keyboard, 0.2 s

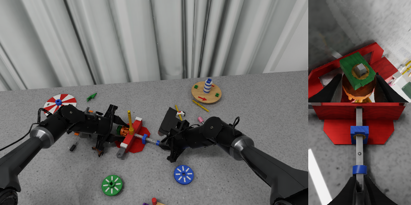R 32 625 371, -59 77 23, 37 0 93, 8. L -106 623 422, 63 72 28, 30 -56 77, 34. Camera 654, 0 75 66, 100 0 0

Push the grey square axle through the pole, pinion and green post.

R> a4 w2 x8 L> x4
